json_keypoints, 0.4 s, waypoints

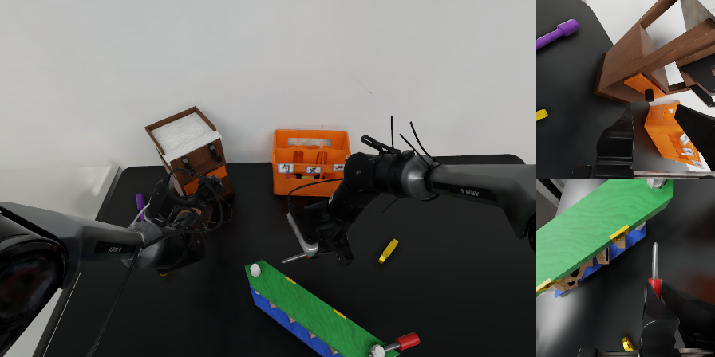R 295 -35 89, -12 32 -94, 94 33 -1, 16. L 419 195 129, 87 1 -50, 42 -57 71, 67. Camera 27 36 628, 65 3 -76, -1 -100 -4
{"right": {"points": [309.4, -74.3, 201.5, 278.2, -41.4, 89.0, 312.0, -29.6, 88.8]}, "left": {"points": [314.9, 193.4, 188.4, 437.1, 170.2, 159.5, 400.9, 220.2, 97.9]}}

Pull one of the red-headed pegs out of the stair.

{"right": {"points": [328.0, -92.0, 158.1, 300.2, -59.3, 44.9, 330.4, -48.8, 45.0]}, "left": {"points": [314.8, 193.4, 188.4, 437.2, 170.0, 159.9, 400.6, 220.5, 97.6]}}
